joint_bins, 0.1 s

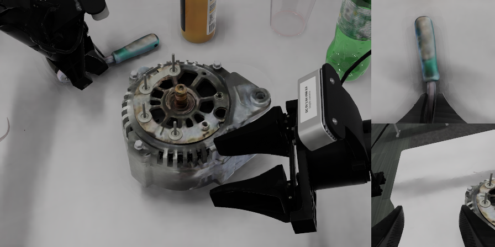R joints 14 99 -50 83 65 -117, 274 -33 195, 0 94 -33, 98 -7 -20, 54. L joints -7 141 -118 -31 54 74, 541 141 19, 21 -45 -87, -91 -42 0, 8. Camera 3 -2 703, 54 2 -84, 2 -100 -1

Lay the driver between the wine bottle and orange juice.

128 128 128 128 128 128 144 128 128 128 128 128 128 0
